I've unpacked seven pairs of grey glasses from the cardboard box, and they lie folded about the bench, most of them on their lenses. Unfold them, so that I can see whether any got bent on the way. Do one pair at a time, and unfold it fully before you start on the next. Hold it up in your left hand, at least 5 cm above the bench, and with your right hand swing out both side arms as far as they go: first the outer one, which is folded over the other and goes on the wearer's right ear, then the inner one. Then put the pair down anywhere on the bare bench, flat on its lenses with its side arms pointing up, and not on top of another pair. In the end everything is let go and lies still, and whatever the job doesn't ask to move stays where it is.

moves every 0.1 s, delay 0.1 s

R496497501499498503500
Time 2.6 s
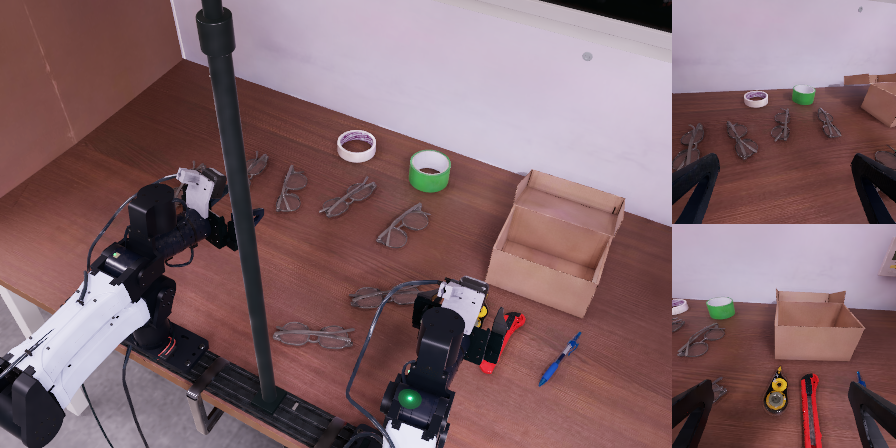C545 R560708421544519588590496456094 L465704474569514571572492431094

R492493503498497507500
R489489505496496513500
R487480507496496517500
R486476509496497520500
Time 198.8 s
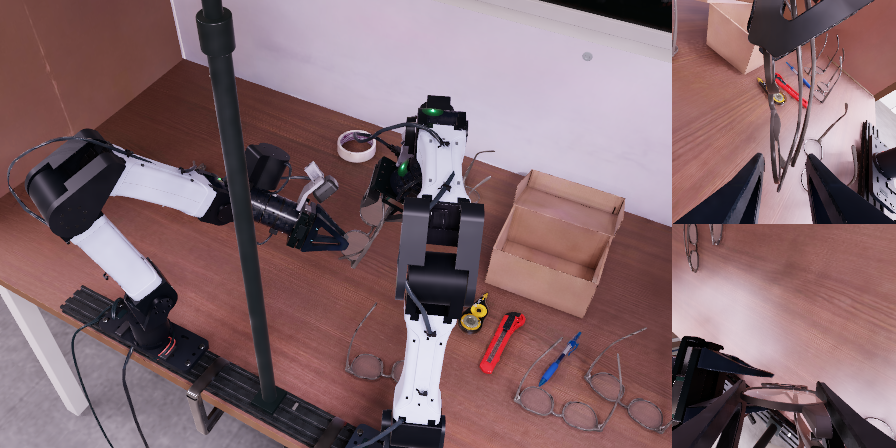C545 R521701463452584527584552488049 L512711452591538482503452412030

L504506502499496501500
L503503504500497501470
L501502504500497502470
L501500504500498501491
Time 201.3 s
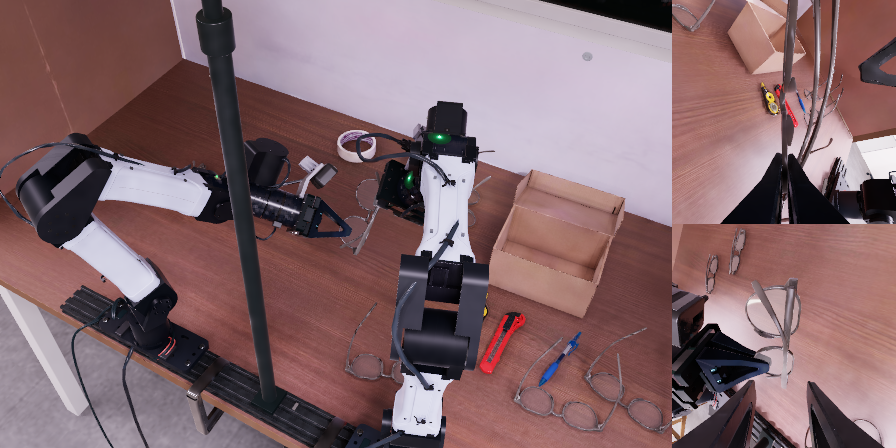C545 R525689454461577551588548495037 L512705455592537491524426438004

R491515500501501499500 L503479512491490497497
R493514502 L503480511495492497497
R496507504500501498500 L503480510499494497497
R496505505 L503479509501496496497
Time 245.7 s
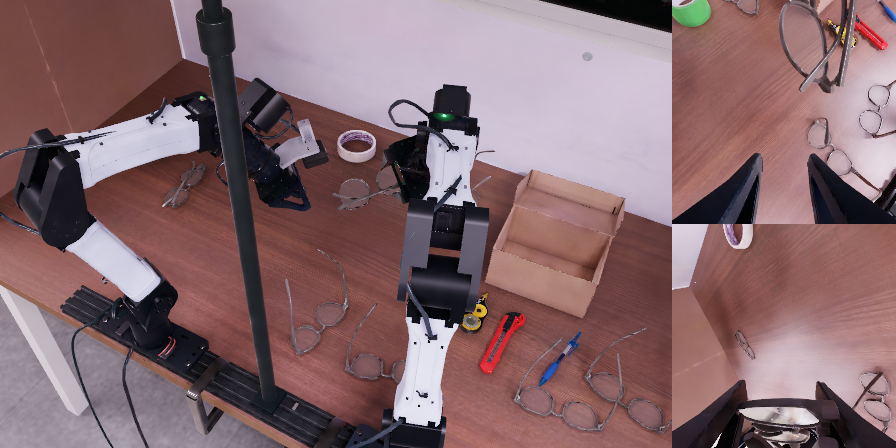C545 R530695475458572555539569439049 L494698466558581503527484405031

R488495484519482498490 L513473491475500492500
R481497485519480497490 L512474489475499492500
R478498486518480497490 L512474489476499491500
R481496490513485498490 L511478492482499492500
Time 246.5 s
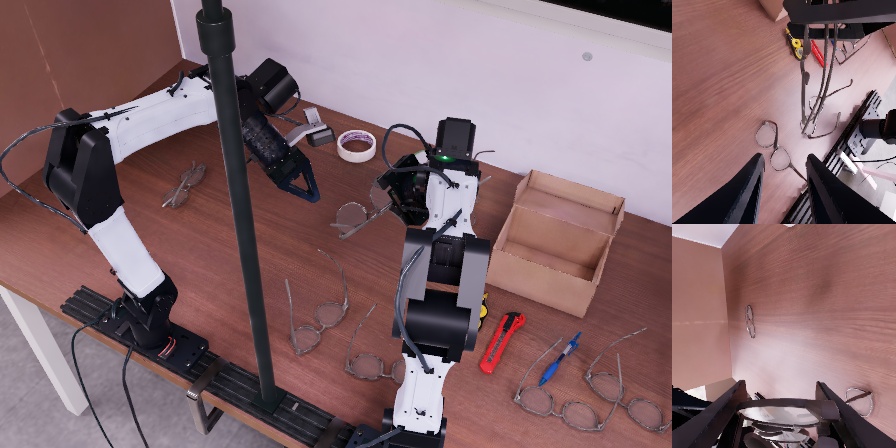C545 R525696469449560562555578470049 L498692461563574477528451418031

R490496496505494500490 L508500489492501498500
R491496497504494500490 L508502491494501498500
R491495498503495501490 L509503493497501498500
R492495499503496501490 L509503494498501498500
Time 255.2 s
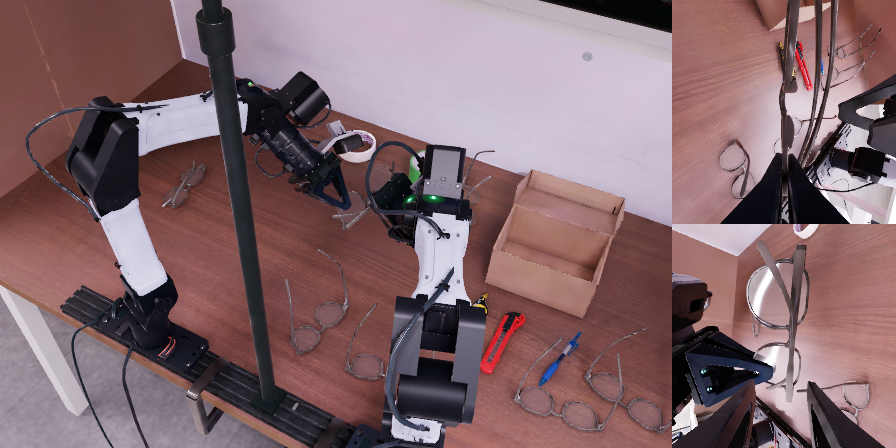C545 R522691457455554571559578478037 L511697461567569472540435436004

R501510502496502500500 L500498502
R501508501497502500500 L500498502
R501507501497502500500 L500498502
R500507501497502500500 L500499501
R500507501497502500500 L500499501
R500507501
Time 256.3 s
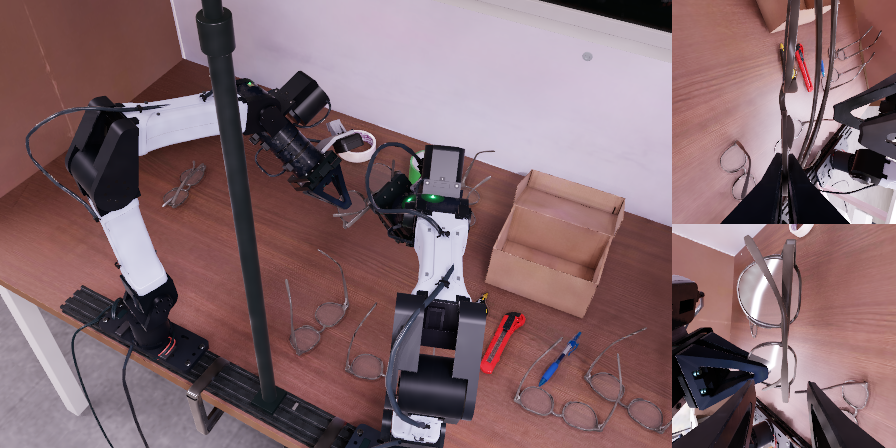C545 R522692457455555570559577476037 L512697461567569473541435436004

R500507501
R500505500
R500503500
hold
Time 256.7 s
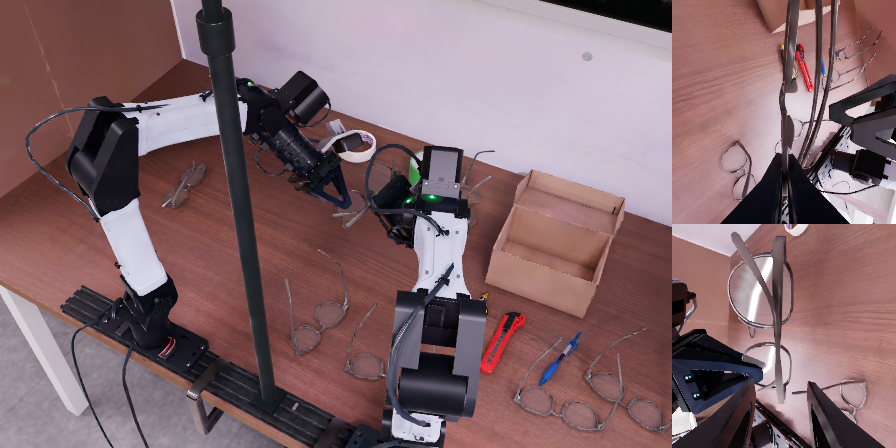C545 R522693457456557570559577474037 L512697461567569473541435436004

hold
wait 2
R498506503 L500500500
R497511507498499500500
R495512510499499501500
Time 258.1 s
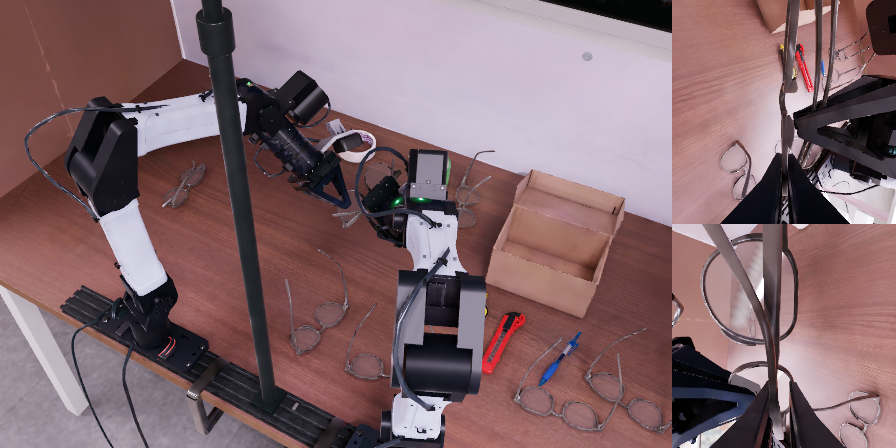C545 R517698463453554570558579478004 L511697461567569473541435436004

R506496498
R505496498501502499504
R505496498
R506495498503504498500 L504497501499498502497
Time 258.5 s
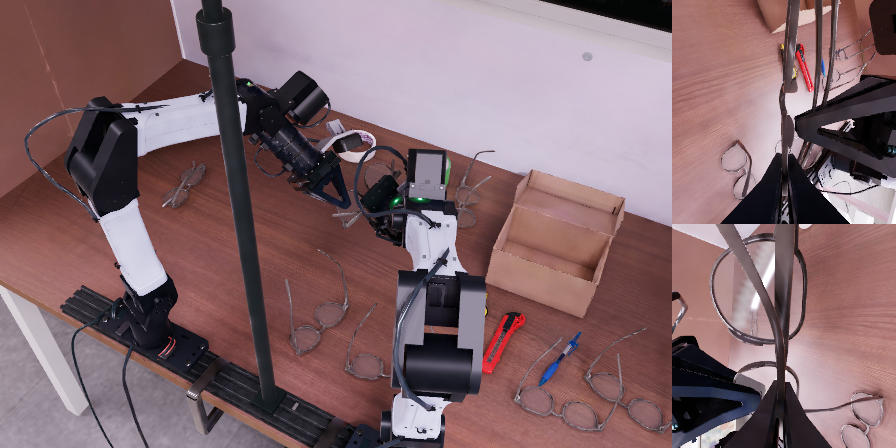C545 R517698463453554570558579477005 L511697461567569473541435436004

R506493497505506497500 L507496501499496503497
R510491495509511495500 L509497502495491507497
R513489495511515493500 L511499504491487509497
R515489494512518493500 L511500505488484511497
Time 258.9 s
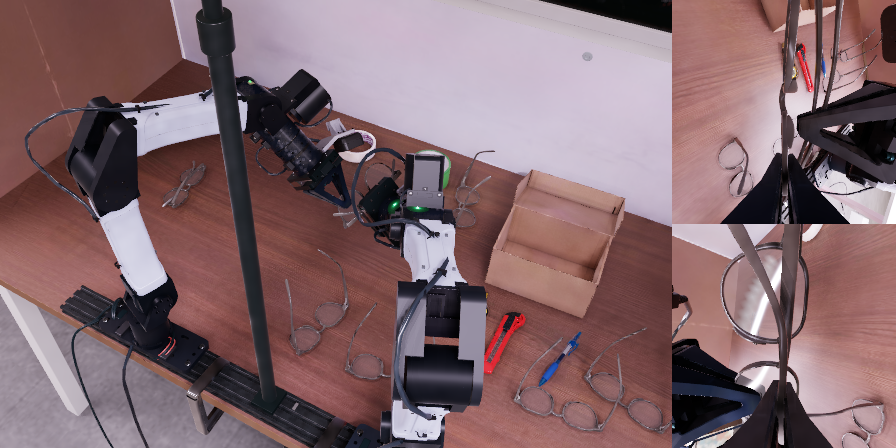C545 R519696462460550577559578480005 L512696461565571473547434441004

R515489495512519493500 L511500506487482512497
R516488495512519493500 L510501508487480513497
R516487495513519492500 L511502510487478513497
R517486495513519491494 L510504512487477514497
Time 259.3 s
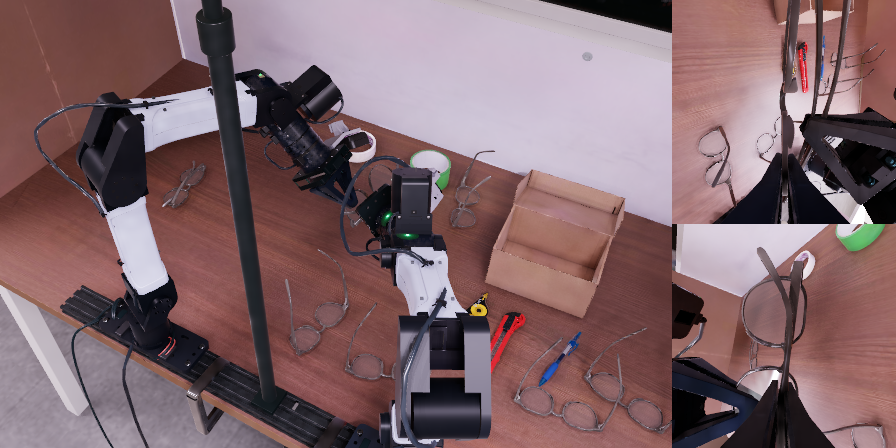C545 R522694461479541589560577479006 L515694459563572471559432457004

R517486495513519491494 L510505514487476515497
R517486496514518489500 L510505515486475516497
R517486496514517486500 L510506516484472517497
R517489497512517484500 L510507517483470518497
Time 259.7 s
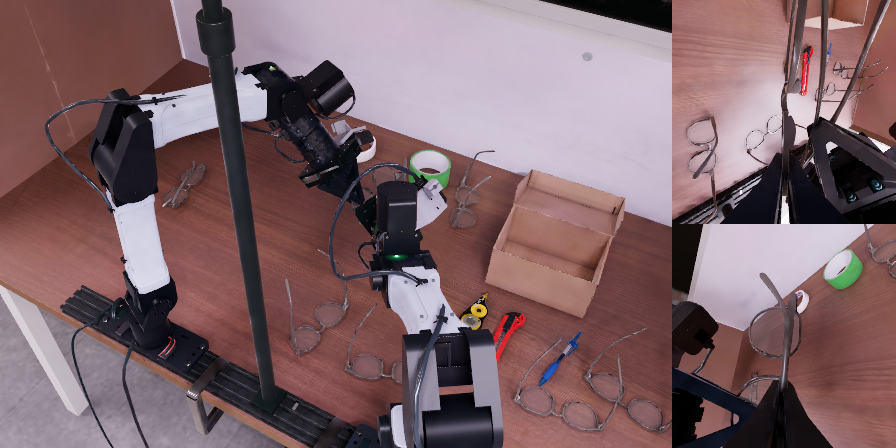C545 R526692461496531595557579477005 L517693460559575471568434468004

R517491497510517482496 L510507518482469518497
R515492497509516483496 L509508518483470517497
R512496498506514485497 L509509517487476514497
R508499499503510487497 L507509516492482511497
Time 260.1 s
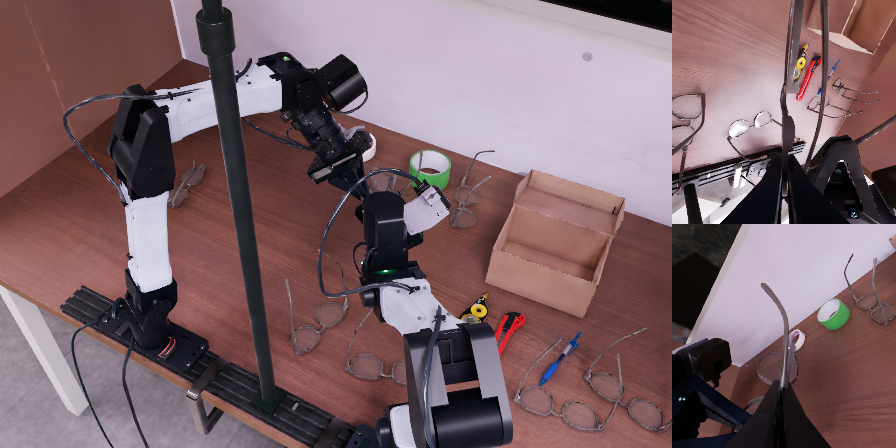C545 R532688461520514597561576476004 L520693462554578470582443500004

R505500499501506489497 L505509515496486509497
R500500500500500500497 L500500500500500500497
R500500500500500500497 L500500500500500500497
hold
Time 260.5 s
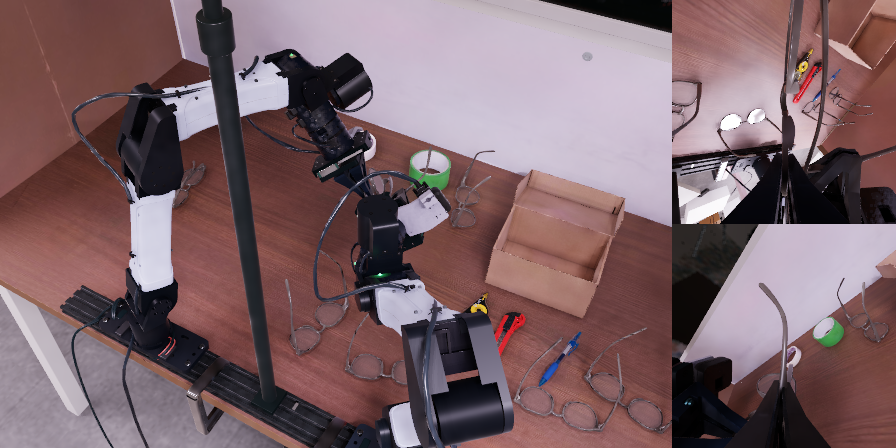C545 R533687461526511596561575475004 L521693462554579469584446508004

hold
hold
hold
L500500500
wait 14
R500500500500500500521
R500500501500500500521 L500499499
R500499500501500501515
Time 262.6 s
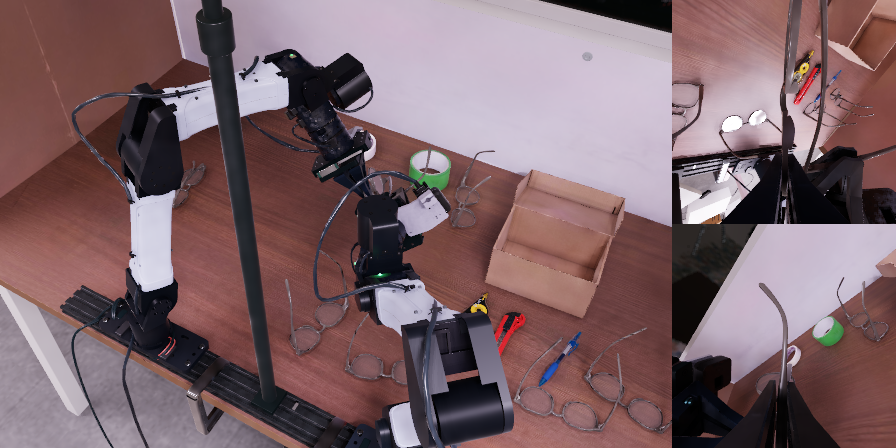C545 R533687461525511596562574475023 L520694463553579470584447508004

L500498498
R501506495499501502500 L500499498
R501513491497501502500 L500499498
R498512483498501503500 L498500497500502499497
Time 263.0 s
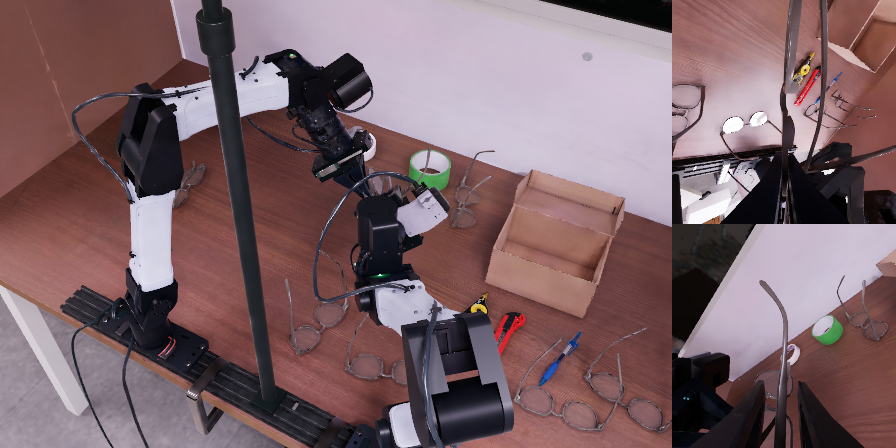C545 R533690460524514596563573473024 L520694463553580471584447508004

R496504478500501504500 L496501497501503498497
R490503474498495505500 L489501499506506497497
R487503474496491507500 L483501501511508495497
R488495479496489509512 L480502502515512494497
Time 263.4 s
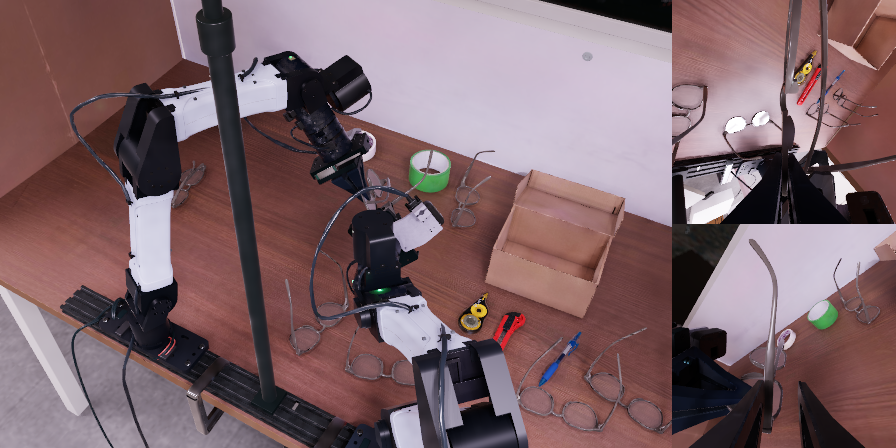C545 R528691453516519597565572475025 L519695461553580471584446503004

R490488484496489510512 L479504502517514494497
R489484488497489511505 L480509497514515494497
R490476491500490512500 L483513492510516495497
R492473493502492511500 L485513491507514496497
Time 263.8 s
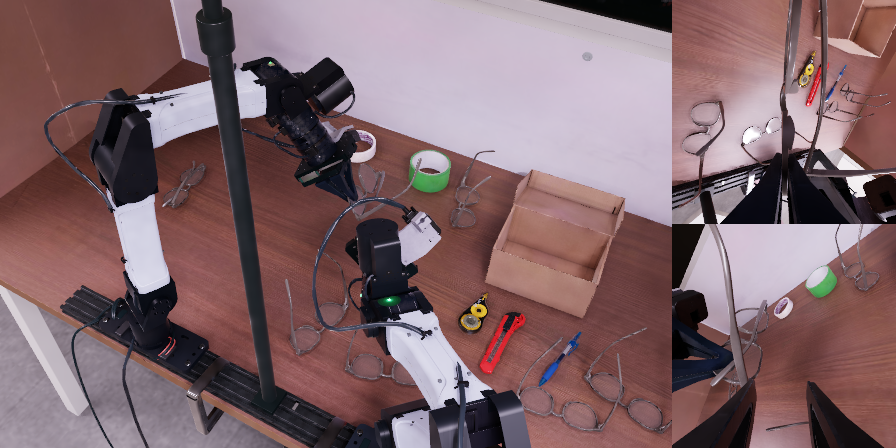C545 R524695446501532595565571475036 L513695461555580477579441484004

R494478500502494510500 L490509493505511497497
R495482505502497509500 L493505495503509497497
R497485508502498508500 L495504497502507497497
R498487509502499507500 L495504498501506497497
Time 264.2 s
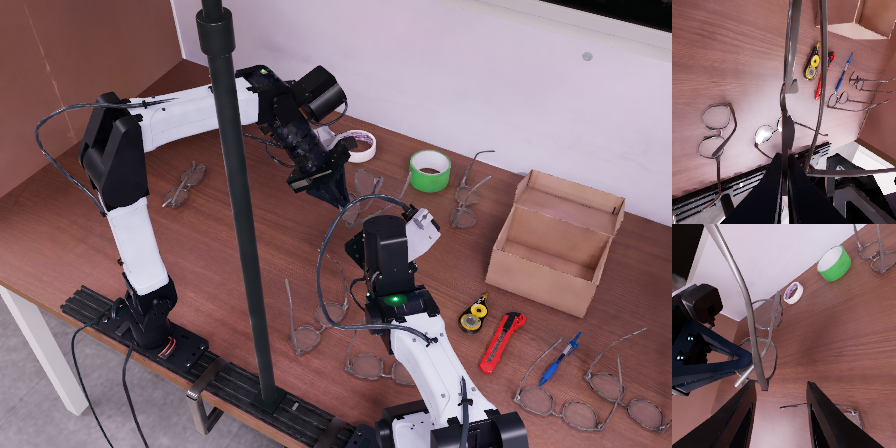C545 R521693445492533594564574479036 L511696459554581477577441474004

R501487511503501506500 L496504498500504498497
R502484513504502505500 L497503498500503498497
R504481512506503505500 L498502497499503498497
R505480509506504505500 L497503497499502498497
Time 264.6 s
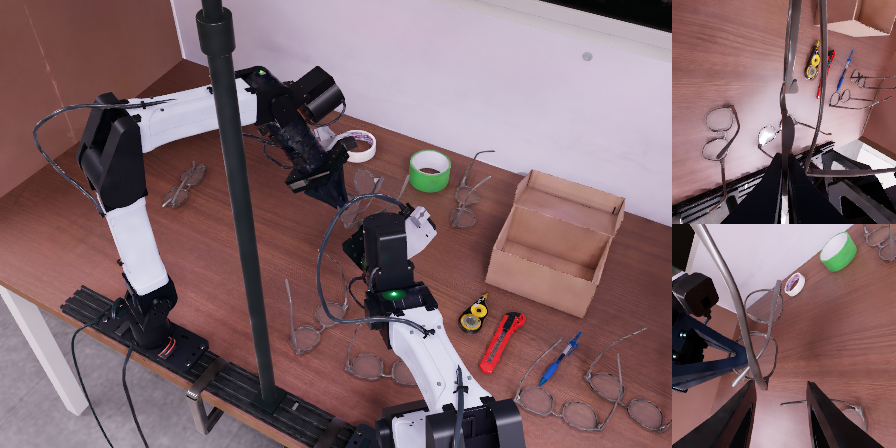C545 R520696447489535593563574479036 L510697460555581477576441472004

R506480507505504505500 L498503497499502499497
R506480506505504504500 L497503497498502499497
R506480506505504504500 L498503497498502499497
R506480506505504504500 L498503497498502499497
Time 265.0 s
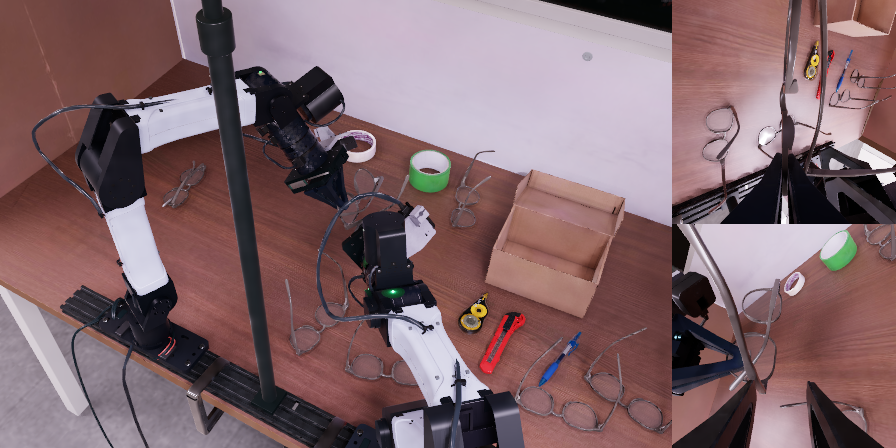C545 R520696447489536593563574479036 L510697459555580477575441472004

R506480506505504504500 L498503497498502499497
R506480506505504504500 L498503497498502499497
R506480506505504504500 L498503497498502499497
R506480506505504504500 L498502498
R505484505504504504500
R504491503503503503500
R503496502
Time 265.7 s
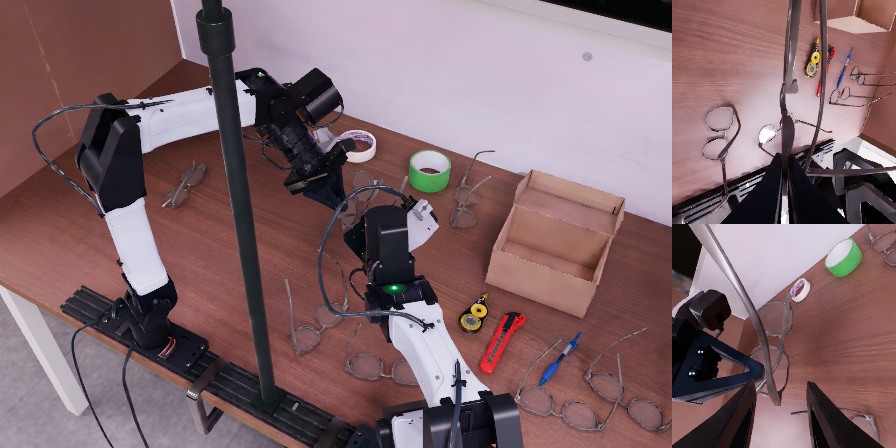C545 R520691448490532594561577481036 L510697459555580476575440472004

R503498501
R503499501
R503499501
R503499501
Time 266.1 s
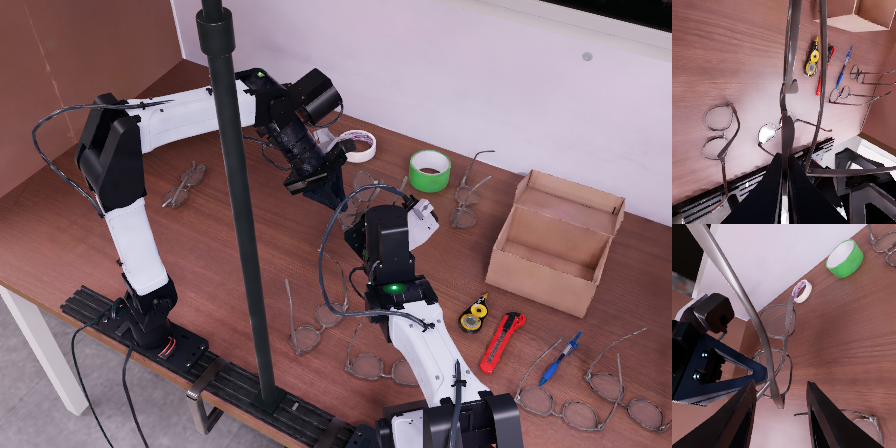C545 R520691448490531594560578481036 L510697459555579475574439472004

R503499501
R503499501
R502499501
R502500500
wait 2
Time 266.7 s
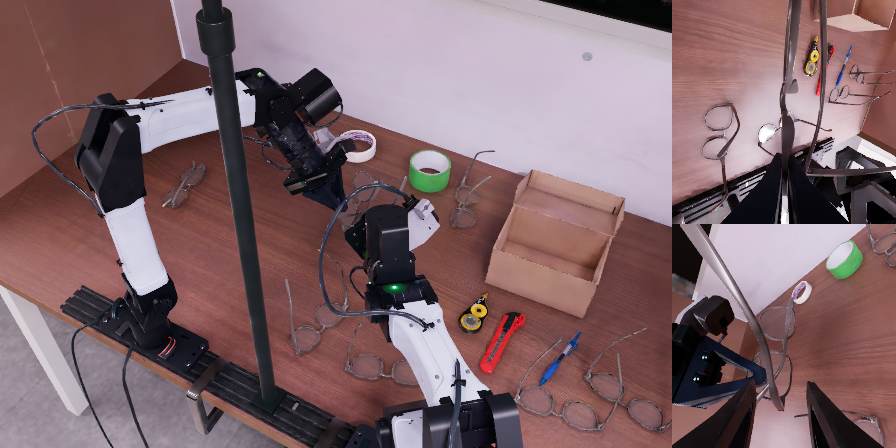C545 R521691449491531595560578480036 L510697459555579475574439472004

R501497496
R500495491
R500492483499498499500 L499500499501501499497
R501490478499496498500 L499500499502502498497
R497494487494491498500 L496500497505507495497
R492500497489485498500 L494501496508512492497
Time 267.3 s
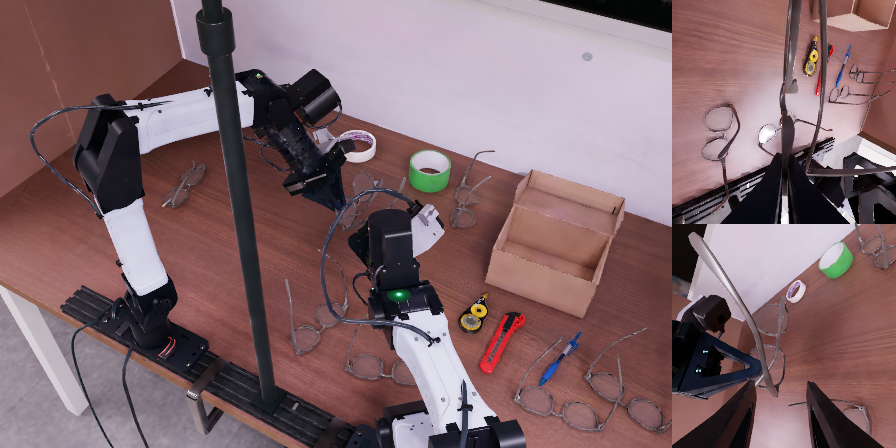C545 R523689443491534594560577478036 L509697459557579476572438469004

R488503504486481500500 L492501494511515491497
R484507505485477502500 L493501493512517490497
R483503504487476506500 L493501493513517489497
R484501502488475508500 L493501493513518488497
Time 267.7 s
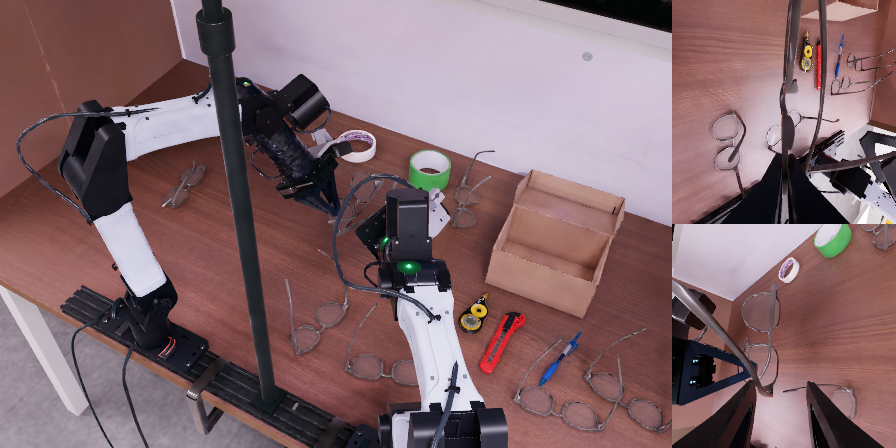C545 R523691445481548586562573473036 L507698457560576476562436454004

R482501506491478509500 L493500493511516490497
R481502508495481509500 L495499495509513492497
R482503508497485507500 L497499496508510493497
R483503505498489505500 L499500497505507496497
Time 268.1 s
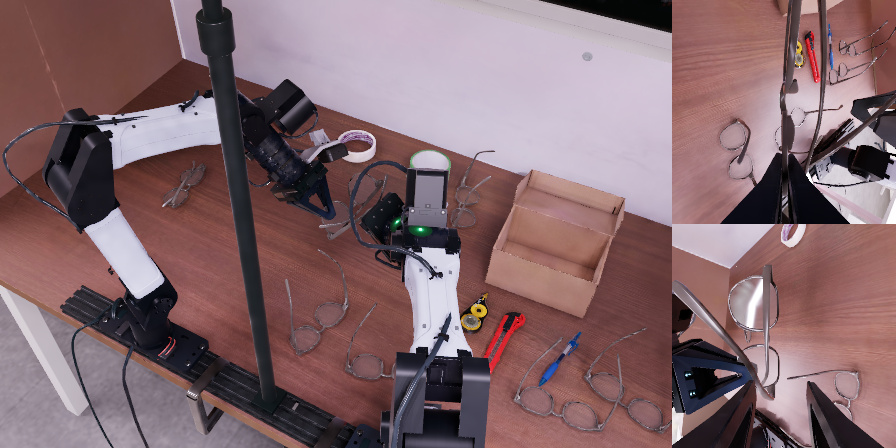C545 R520693449462555574560576474036 L505698456565572477547437438004

R486502504500492504500 L499500497502504498497
R488502503500495503500
R488505502500496502500
R488507501499497502500
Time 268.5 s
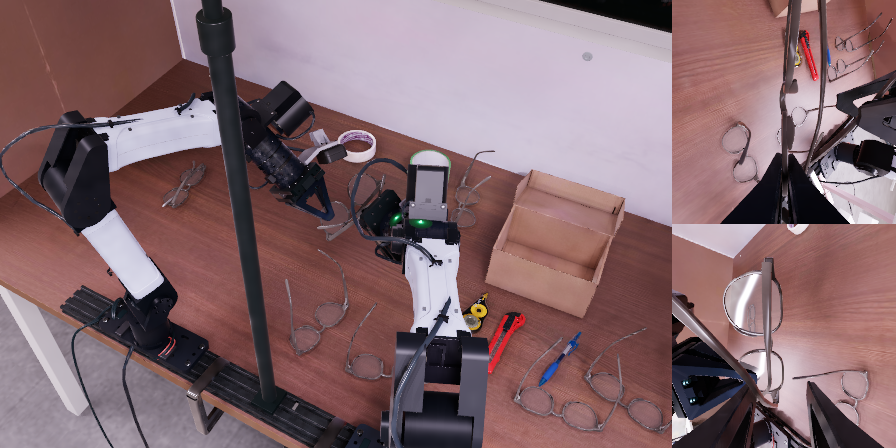C545 R518693451459554573559577476036 L504698455566572476544438435004

R489505500498496502500
R491505498498497502500
R492504497498497502500
R492503497499497502500
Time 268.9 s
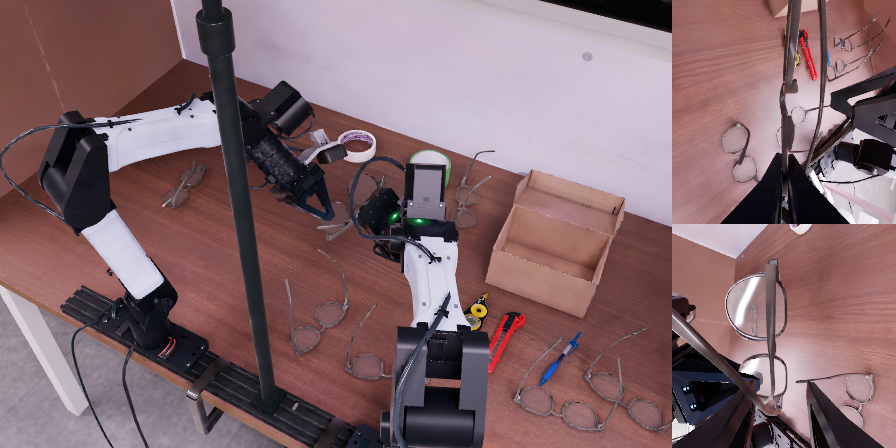C545 R518694452458554573558578477036 L504698455566571476543438435004

R492503497499497501500
R492503497499497501500
R492503497499496501500
R492503497499496501500
R492503497499496501500
R492503497499496501500
R492503497499496501500
R493503497499497501500
R494502497
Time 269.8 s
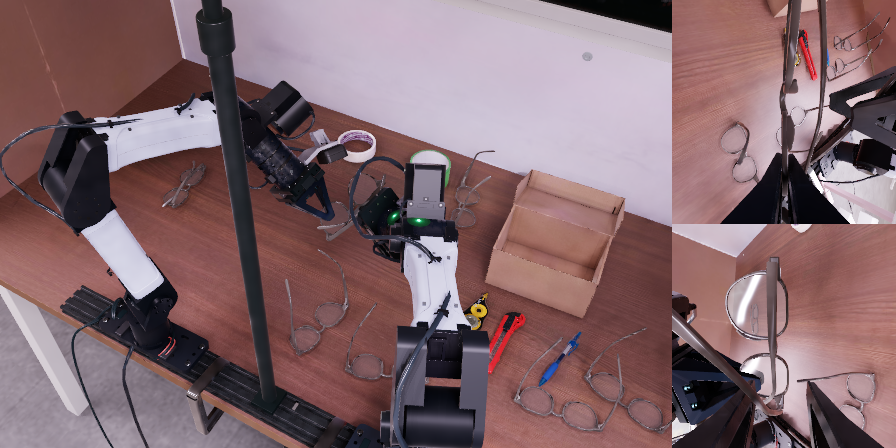C545 R517694452456553572558578477036 L504698455566571476543438435004

R496503497
R497503498
R497503498
R498503498
R498503498
R498503498
R498503498
R498503498
R498503498
R499503498
R499503498
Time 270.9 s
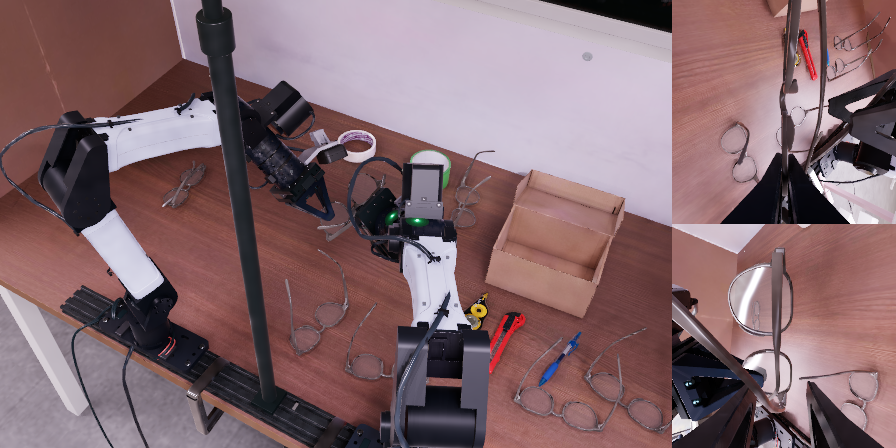C545 R516693452455553572558578478036 L504698455566571476543438435004

R499503498
R498504500 L501500500
R496505503
R494508505500500499500
R494510507
R495513507
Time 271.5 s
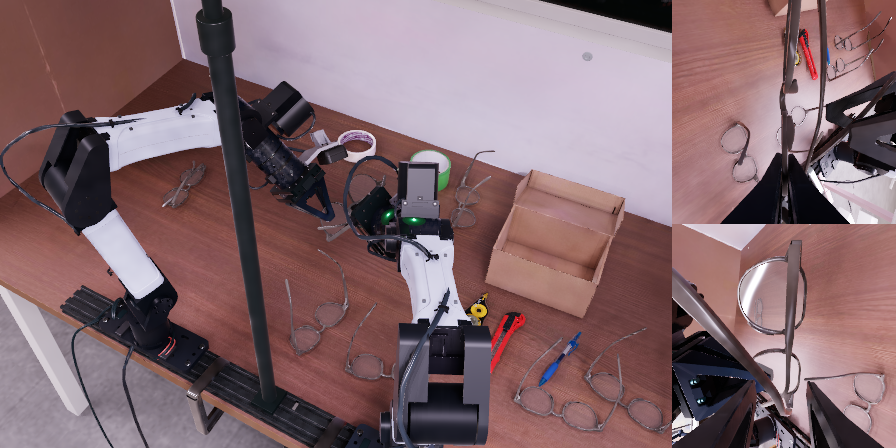C545 R513693453453552572559579481036 L504698455565571475544438435004

R497516506498504499500
R499516504497504499500
R501515502497504499500
R503511502498504499464
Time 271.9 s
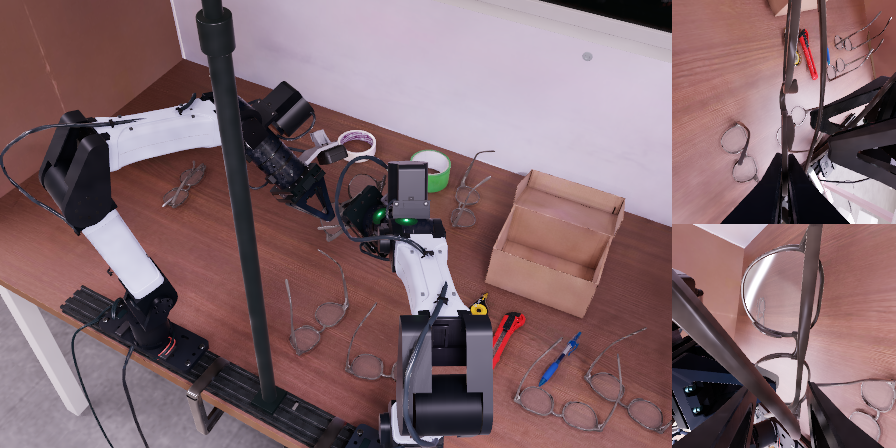C545 R510695455453551572559579482036 L504698455565571475544438435004

R504508501498504499464
R503506501498503500488
L500498499
R500499500500501501504 L500498499
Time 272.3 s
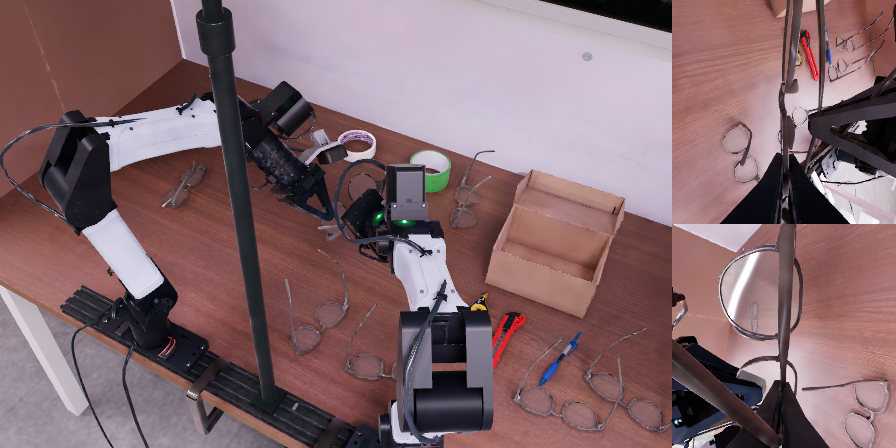C545 R512697455456554572559577478003 L504698455565572476544438435004

R500499501 L501498499
R501496499503502500500 L504497500498498502497
R503492498506504499500 L508497502497495504497
R508490497511508497500 L511495504494489506497
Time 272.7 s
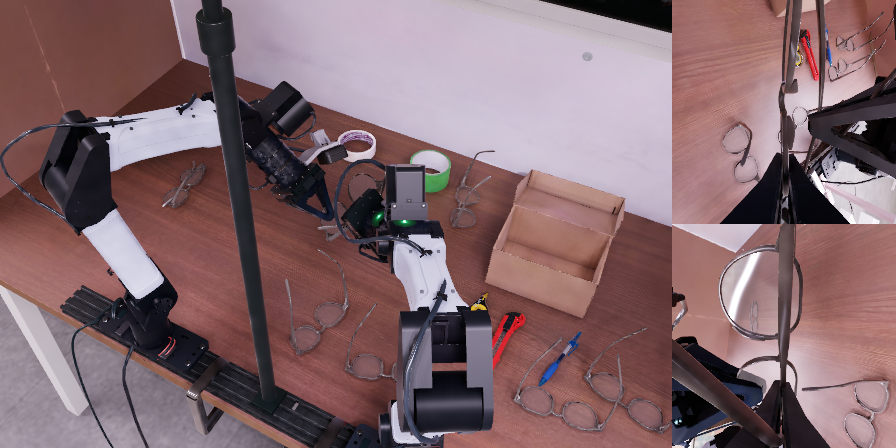C545 R512697456457553573559578478004 L505699455564573476545439435004

R511487497515511495500 L512494506491484507497
R512486497516512494500 L512494508489480509497
R513487498515513494500 L512497511488477511497
R513488498515513493500 L512498513487476512497
